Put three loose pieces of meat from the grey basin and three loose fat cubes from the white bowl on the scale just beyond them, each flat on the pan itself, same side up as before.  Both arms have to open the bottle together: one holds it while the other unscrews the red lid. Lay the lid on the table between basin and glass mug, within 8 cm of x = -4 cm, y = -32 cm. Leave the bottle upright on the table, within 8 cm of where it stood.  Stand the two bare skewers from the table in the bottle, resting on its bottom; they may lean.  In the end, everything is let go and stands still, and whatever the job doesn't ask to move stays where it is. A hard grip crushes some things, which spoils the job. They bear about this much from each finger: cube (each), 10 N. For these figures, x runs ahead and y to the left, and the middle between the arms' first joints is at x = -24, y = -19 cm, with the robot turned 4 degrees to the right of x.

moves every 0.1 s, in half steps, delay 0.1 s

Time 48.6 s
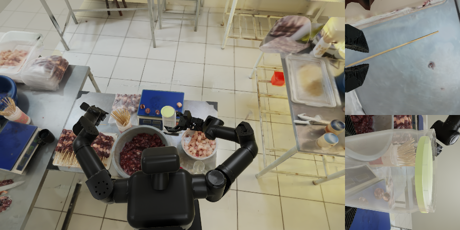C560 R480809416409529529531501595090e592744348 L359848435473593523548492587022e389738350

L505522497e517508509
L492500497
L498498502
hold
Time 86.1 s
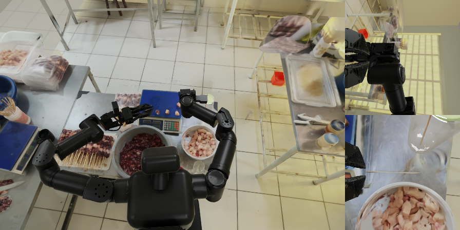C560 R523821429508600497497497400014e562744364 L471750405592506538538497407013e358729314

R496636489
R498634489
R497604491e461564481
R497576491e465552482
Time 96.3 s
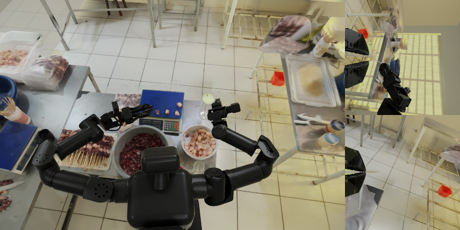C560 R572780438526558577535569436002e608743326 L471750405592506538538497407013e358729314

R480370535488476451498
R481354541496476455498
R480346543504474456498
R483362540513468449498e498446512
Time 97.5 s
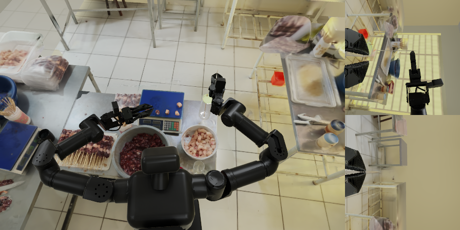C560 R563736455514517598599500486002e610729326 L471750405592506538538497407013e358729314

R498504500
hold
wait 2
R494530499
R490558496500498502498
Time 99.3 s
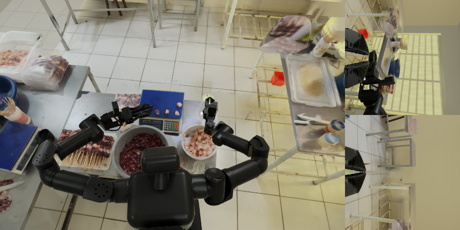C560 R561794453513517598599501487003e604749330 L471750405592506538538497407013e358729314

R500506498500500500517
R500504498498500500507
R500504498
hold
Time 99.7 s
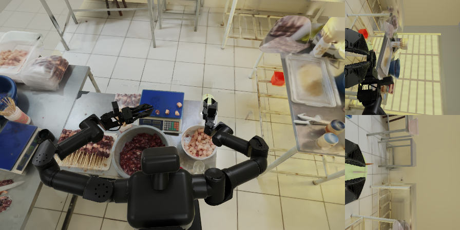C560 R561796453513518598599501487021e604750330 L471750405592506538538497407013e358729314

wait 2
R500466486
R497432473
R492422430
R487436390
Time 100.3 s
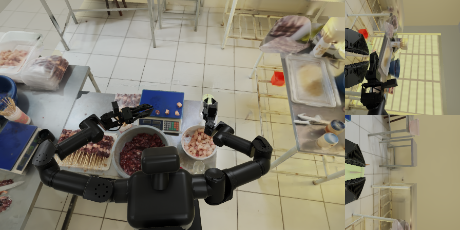C560 R560788448513518597599501487021e607746327 L471749405592506538538497407013e358729314

R487466390
R491482409
R496494451
R499502482
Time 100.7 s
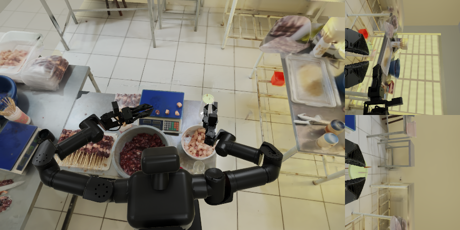C560 R557781429513518598599501487021e612740317 L471749405592506538538497407013e358729314

R502502498
hold
hold
hold
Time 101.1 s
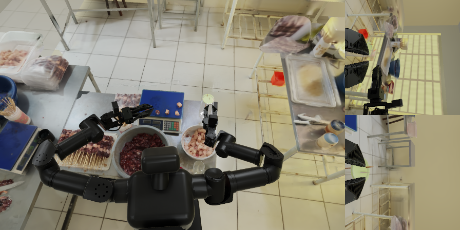C560 R558781428513518598599501487021e613739316 L471749405592506538538497407013e358729314

hold
hold
hold
hold
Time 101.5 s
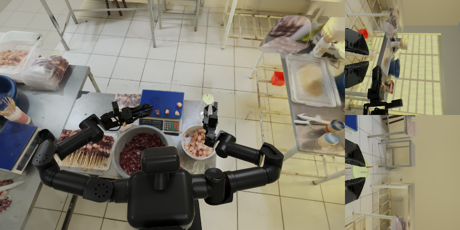C560 R558781428513518598599501487021e613739316 L471749405592506538538497407013e358729314

hold
hold
hold
hold
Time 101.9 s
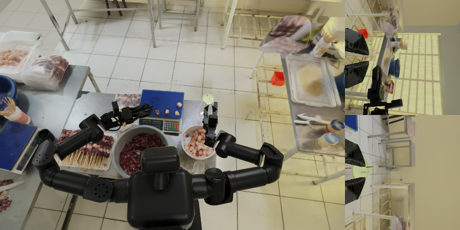C560 R558781428513518598599501487021e613739316 L471749405592506538538497407013e358729314

done
